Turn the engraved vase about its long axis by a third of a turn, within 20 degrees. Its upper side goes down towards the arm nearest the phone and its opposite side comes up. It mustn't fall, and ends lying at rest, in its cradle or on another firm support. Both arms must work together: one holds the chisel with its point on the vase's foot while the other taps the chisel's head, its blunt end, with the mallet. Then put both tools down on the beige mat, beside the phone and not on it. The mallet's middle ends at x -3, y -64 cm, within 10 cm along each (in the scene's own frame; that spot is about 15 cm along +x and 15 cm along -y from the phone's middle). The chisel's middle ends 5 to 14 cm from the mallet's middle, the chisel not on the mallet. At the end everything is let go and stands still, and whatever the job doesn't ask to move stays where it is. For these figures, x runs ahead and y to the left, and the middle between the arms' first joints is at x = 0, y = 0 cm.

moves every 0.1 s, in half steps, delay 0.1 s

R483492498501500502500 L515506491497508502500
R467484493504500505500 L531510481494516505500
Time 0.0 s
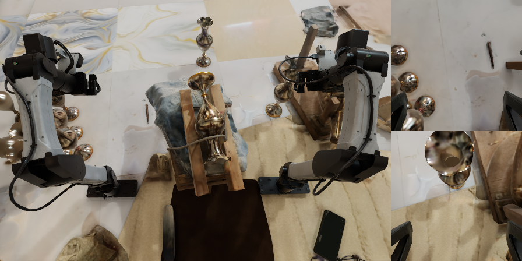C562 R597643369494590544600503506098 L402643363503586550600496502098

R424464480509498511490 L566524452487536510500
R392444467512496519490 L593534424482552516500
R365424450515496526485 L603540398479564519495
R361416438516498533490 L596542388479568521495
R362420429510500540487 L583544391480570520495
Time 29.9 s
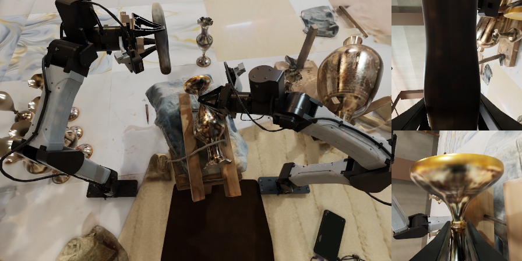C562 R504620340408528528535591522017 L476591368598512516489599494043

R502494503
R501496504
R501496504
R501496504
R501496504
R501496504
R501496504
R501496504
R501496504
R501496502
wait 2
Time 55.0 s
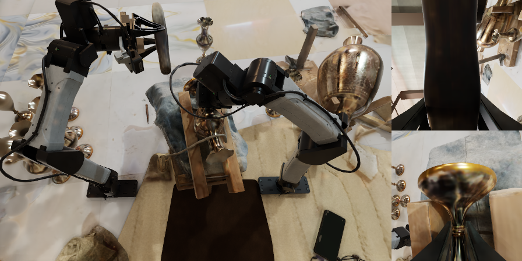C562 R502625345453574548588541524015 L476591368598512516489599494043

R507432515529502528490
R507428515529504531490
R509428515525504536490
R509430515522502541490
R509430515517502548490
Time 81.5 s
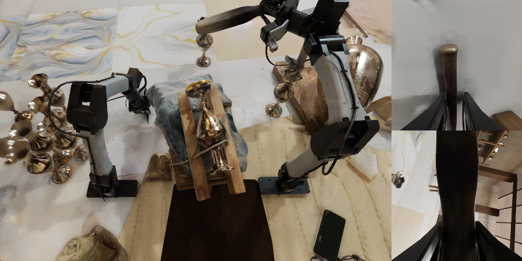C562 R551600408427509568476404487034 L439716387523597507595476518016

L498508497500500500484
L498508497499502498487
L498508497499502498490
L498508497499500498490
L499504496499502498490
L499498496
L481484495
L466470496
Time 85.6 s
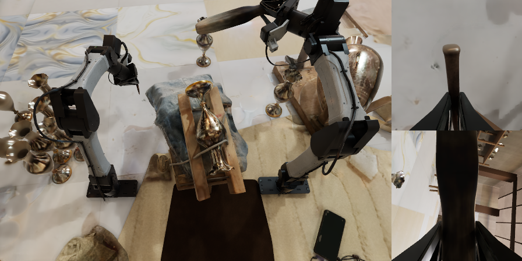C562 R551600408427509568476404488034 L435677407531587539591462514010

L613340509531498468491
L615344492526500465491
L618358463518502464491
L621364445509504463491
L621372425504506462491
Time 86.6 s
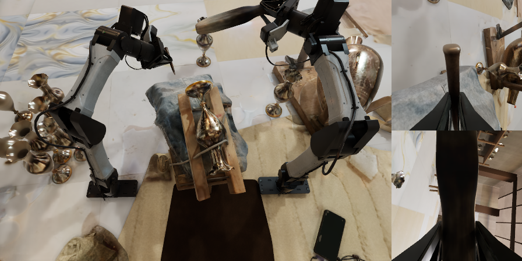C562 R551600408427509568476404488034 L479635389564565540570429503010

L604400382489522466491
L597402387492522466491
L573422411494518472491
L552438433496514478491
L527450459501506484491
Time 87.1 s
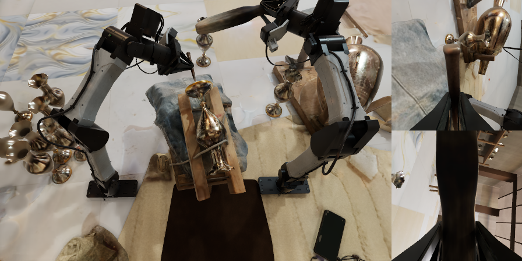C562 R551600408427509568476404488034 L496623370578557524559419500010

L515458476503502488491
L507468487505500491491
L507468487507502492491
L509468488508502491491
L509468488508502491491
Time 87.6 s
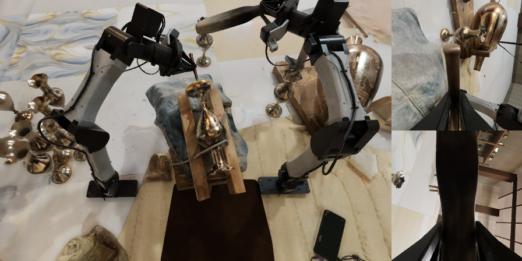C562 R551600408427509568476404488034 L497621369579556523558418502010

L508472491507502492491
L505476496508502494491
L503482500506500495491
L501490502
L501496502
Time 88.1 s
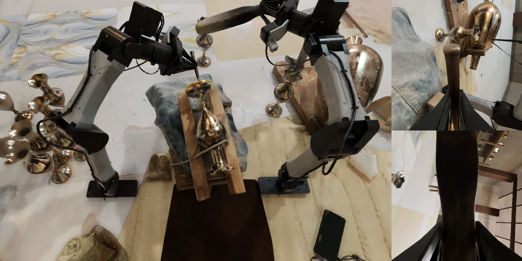C562 R551600408427509568476404488034 L497618368581553524555417499010

hold
L501506502
L501508502
L501508502
L501508502
L500508503
L500508503
L500508503
L498508501
R490506493 L499508498
R482510486 L501508494
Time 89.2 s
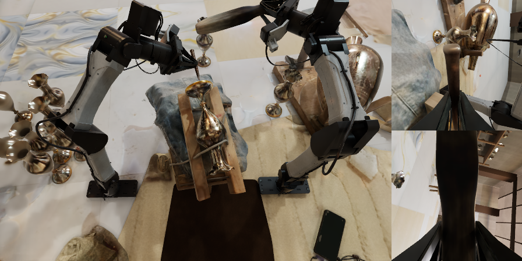C562 R551600408427509568476404488034 L498617368582552525554416498010

R462524471 L502506486
R443526448 L503500478
R435512429508500501490 L500492474
R442494421514500502490 L499484476506498495491
R462476428518504504490 L497482482506498495491
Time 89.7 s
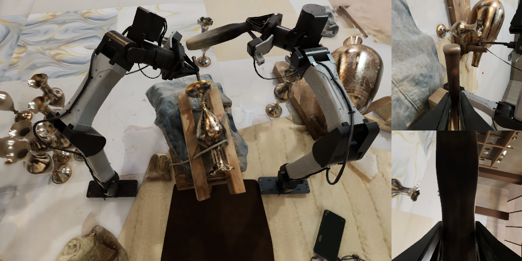C562 R540613401426515565474404493034 L499621364581555522556417500010

R477472437515506503490 L499484488505498496491
R490470455514506505490 L500486493506498498491
R496470465511506504490 L500492493
R503474478508504504490 L500492493
R502476483508502504490 L498490494
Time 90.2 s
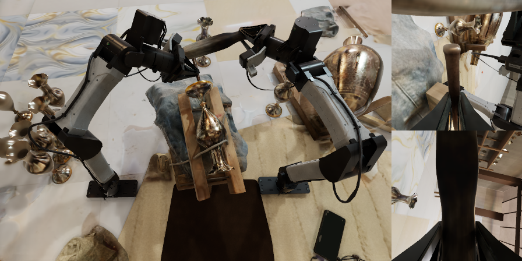C562 R536612393427513567474404490034 L499620362581554523556417500010

R503476485508502504490 L499488496
R501476484508500504490 L498488497
R502474483508500504490 L498488497
R501472482508500504490 L498488497
R501474484508500504490 L498488497
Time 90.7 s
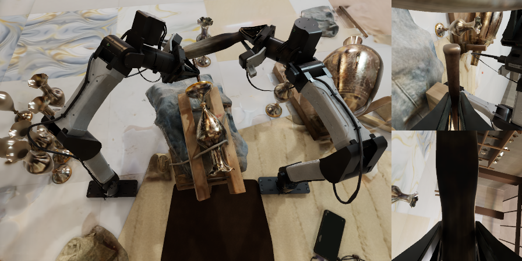C562 R536612393428513568474404490034 L499620362581554523556417499010

R500480490505500504490 L498490497
R500492497 L498492497
L499496498
R498506504
R498506504
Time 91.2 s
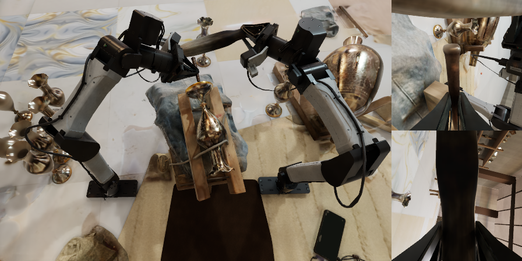C562 R536609391427509568476404486034 L499618361581553524555416498010

R500506503
R500506503 L501504502
R500506503
R500504503
R500504503
R500504503
R500504503
R502506486
R504510469 L500504500
R509510453
R511498439
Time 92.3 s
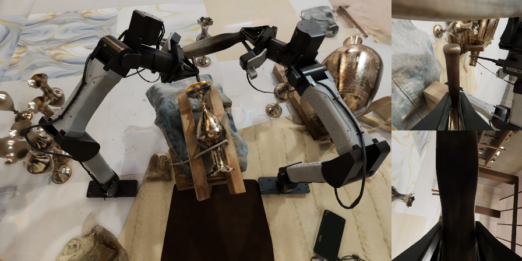C562 R536612389428511568475404489034 L499619361581553524555417498010

R509486450
R506486468
R492490509 L498498504
R483492541500494500490 L498498504
R482490552500494500490 L498498504
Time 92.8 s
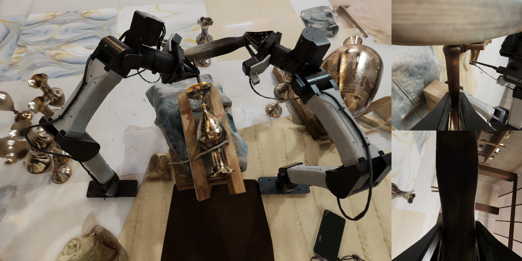C562 R537611387429510570475404489034 L499619360581553523555416498010

R488482547
R499472498507496502490 L498498501
R505462458511494504490
R512462433511494504490
R516470419510496503490
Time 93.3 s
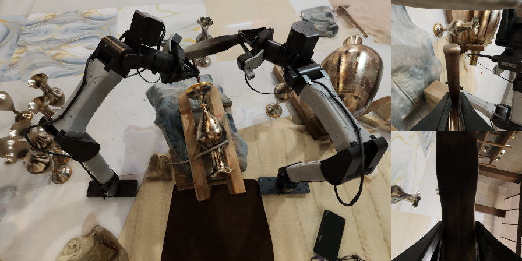C562 R536613390429512569474404491034 L499619361581553524555417498010

R511480439507496502490
R503494465
R490500513497494500490
R483498546497492500490
R481492555499492498490
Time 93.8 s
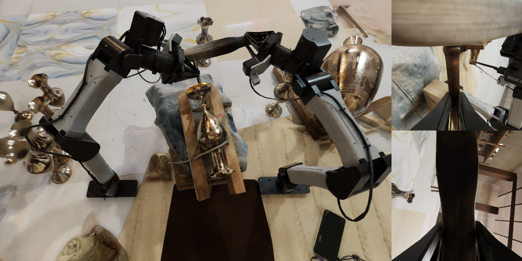C562 R537611387429510569475404489034 L499619360581553524555417498010

R488482547
R499472496507496502490 L500498497
R509464455511496504490 L502498496
R512466433511496504490 L500498497
R517474421510498503490
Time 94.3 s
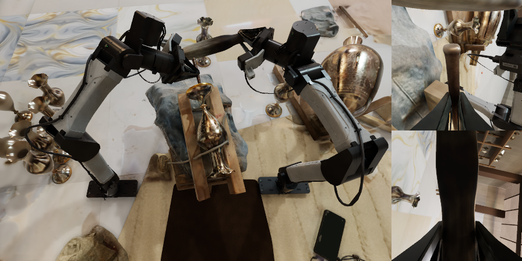C562 R536613390428512569474404491034 L499619360581553524555417498010

R512480443507498502490
R503492468
R490498513
R484498545497494500490
R483494553499494498490
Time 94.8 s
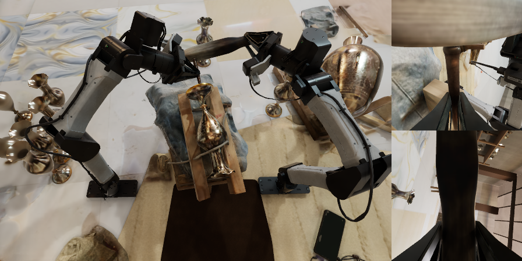C562 R537611386429510570475404489034 L499619360581553524555417498010

R488482547
R496468518507496502490
R502456499511496504490
R502458493511496504490
R502464493510496503490
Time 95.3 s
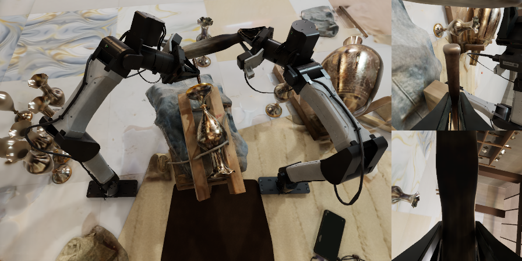C562 R535614393429513569474404492034 L499619360581553524555417498010

R504466495510496503490
R504466495510496503490
R502470496508496501490
R500482497506498501490
R499494498
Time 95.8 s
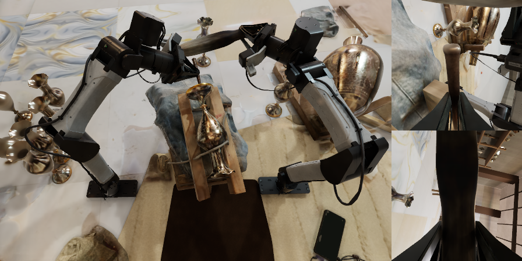C562 R535609392427510568476404487034 L499619360581553524555416498010

hold
R501506502
R501506502
R501506502
R500506503
R501506502
R501506502
R501506502
R501506502
R512500509
R521496517
R547484532
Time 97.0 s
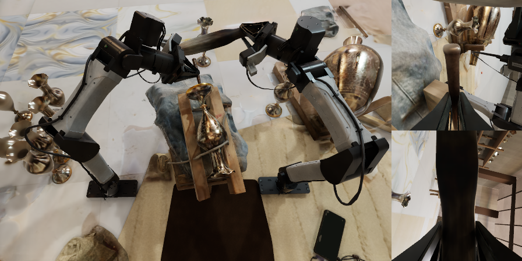C562 R537609393428509569475404487034 L499619360581553524555417498010

R565470541
R589474527492500503490 L499500506
R602488508483502508490 L498498514
R610522469468506517490 L500496526500498497491
R616542441455512527490 L500494540499498496491
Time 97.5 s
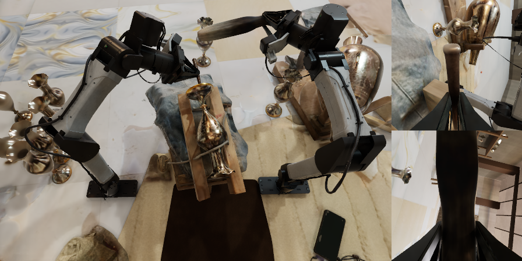C562 R558606402434510575476403492034 L499618360582552524554416498010

R614556415448518537490 L514496560496496488491
R606560406446520544490 L527496575495494481491
R597562416446524554490 L539498584492494473491
R592568429444526561490 L545494589492494466491
R590572441446528567490 L551496592492496463491
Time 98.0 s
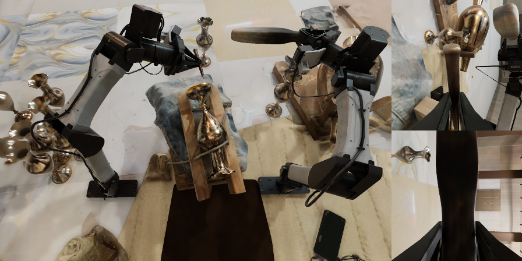C562 R585613387450515585500402518034 L502616371587543526544410501010

R590572443449530572490 L552500597492496460491
R586570441455532575490 L550498595495498461491
R580566441459534577490 L545494591497500460491
R575562437464534578490 L534490574502502466491
R575562437469536577490 L527490558502502473491
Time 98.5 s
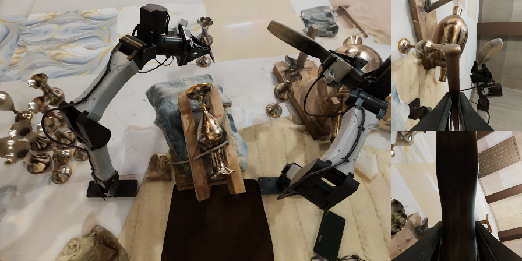C562 R607623377471518594544415530034 L509617386593524526523403506010

R576568434474538578490 L516492538502502483491
R574572433478540580490 L512496526501502489491
R572578427483542579490 L506504521
R571576425489544577490 L504512522
R569580419493546573490 L504518522
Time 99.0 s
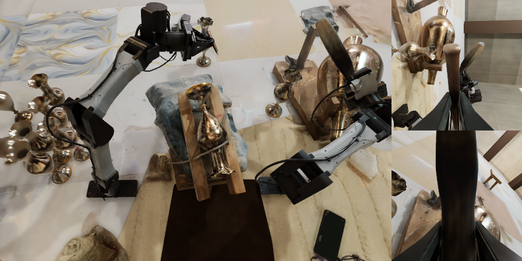C562 R626632365496521598577439516034 L511614388596516525515401504010

R565584414498548570490 L503520523
R562590407500550563490 L503520520
R558594405502552559490 L503516513
R550600398502556552490 L501504504
R546606396503558546490 L499494498
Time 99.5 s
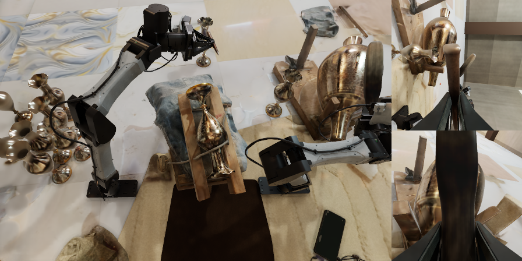C562 R646648343532526591592470476034 L512617392595517525516401506010

R537616391499562541490 L499494498
R532620387496562538490 L499494498
R522622387492564532490 L499494498
R513624386489564529490 L498494497
R499628387485564527490 L498494497
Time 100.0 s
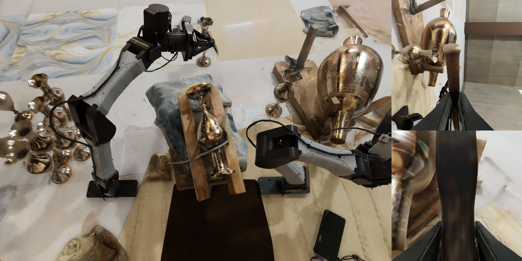C562 R654668322561538570578486439034 L512617392595517525516401505010

R493626386481564525490 L499494498
R485620388480566523490 L499494498
R477616391480566523490 L499496498
R473606402484560525490 L499496498
R474598414488554530490 L499496498
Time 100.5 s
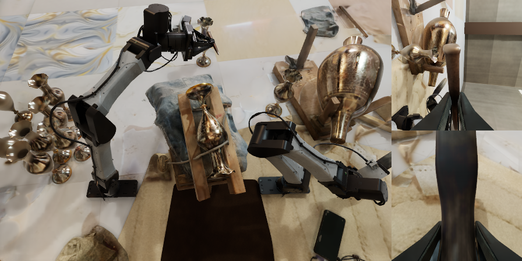C562 R651695299576559528543487411034 L512617392595517525516401505010

R482588443500536536490 L499496498
R487582467509522541490 L499496498
R490570487514510537490 L499496498
R496548495515504529490 L499496498
R508512497509502511490 L499496498
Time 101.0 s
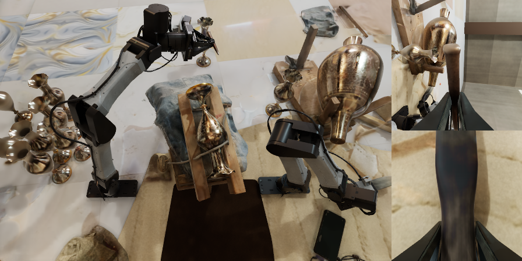C562 R647713292560578519530501404034 L512617392595517525516401505010

R514496499505500504490 L499496498
R510492503 L499496498
R505494506 L499496498
R502494506 L499496498
R503494508506496501490 L499496498
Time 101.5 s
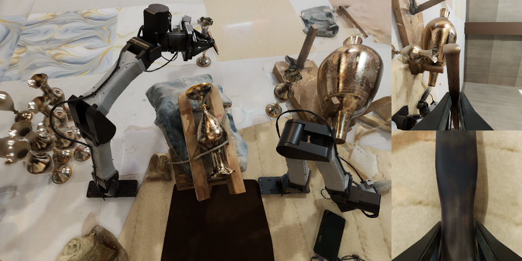C562 R648713290559579518528501404034 L512617392595517525516401505010

R502494509506496501490 L499496498
R502496509506496501490 L499496498
R497500512506496501490 L499496498
R494502512506496501490 L499496498
R496502511506496501490 L499496498
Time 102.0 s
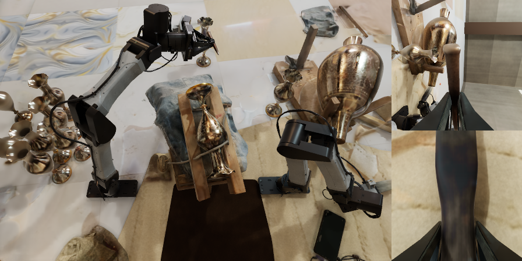C562 R649712290559579519528502404034 L512617392595517525516401505010

R496502508 L499496498
R499502506
R500502503 L499496498
L499496498
hold
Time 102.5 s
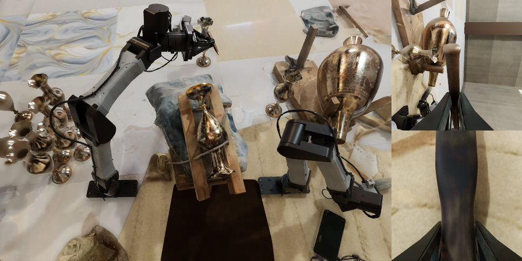C562 R649712292559578521529504405034 L512617392595517525516401505010

hold
R499500498498500501526
R499500498498500501526
R499500498498500501523
R493506498
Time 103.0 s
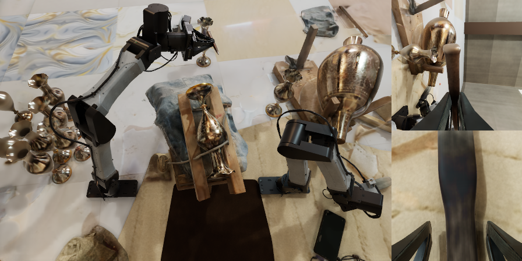C562 R650711292560577522530504405058 L511616391595516525515401505010

R490510497498502504500
R490510497498502504500
R490510497498502504500
R492510499499502506500
R489498499499504506500
R486486498
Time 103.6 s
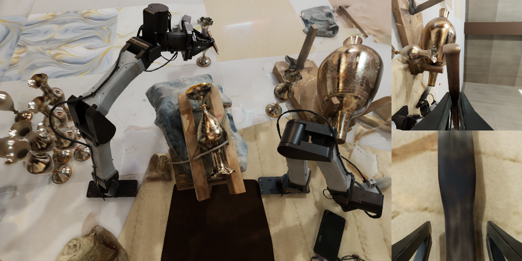C562 R650711292560577522530503405058 L511616391595516525516401505010

R481454495
R478428494
R483406511510500503500
R484406538521494504500
R487408585543488507500
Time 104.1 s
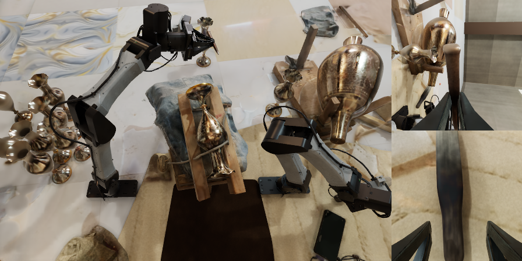C562 R649695290564575519529499404058 L511616391595516525516401505010

R493408619562486508500
R492400647573480512500
R487392654577478514500
R473388655575472518500
R461390653571466521500
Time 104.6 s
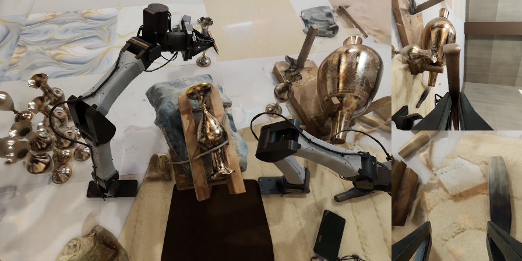C562 R650675313557564552544530415058 L511616391595516525516401505010

R445392651565458523495
R435392648560454525495
R420394642554448527500
R410396635549442531500
R399402625544438534500
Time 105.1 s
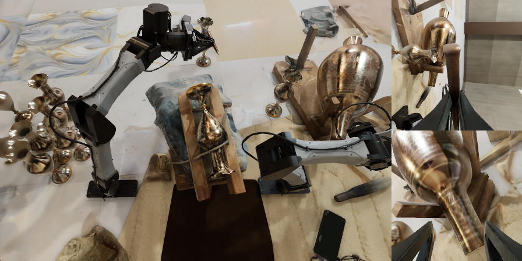C562 R640656338532547582562555444054 L511616391595516525516401505010

R389404618538436536500
R379412611532434541500
R372414603526432543500
R370418593519432544495
R367418587513432543495
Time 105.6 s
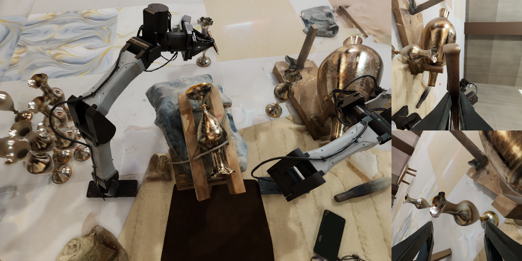C562 R616639363477530593562578490052 L511616391595516525516401505010

R363424580506432544500
R359428576500432543500
R354434572493434543500
R351438569487436543500
R349444566482440539495
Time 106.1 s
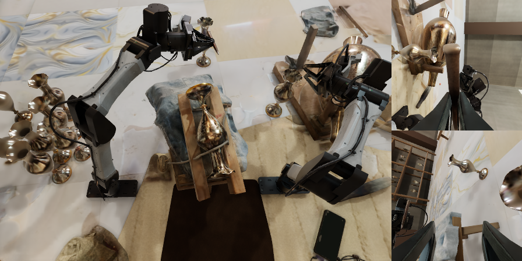C562 R587628379431521570539591512049 L511616391595516525516401505010

R349446563478444534495
R347450560476448531500
R345452558476450528500
R344456557477454525500
R345456558480458523500
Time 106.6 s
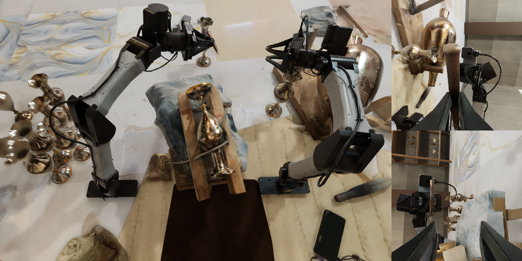C562 R554622392408514536518598508045 L511616391595516525516401505010

R347456557486462521500
R351456556490464520500
R385464543493474518500
R416470532495480514500
R458478517497490510500
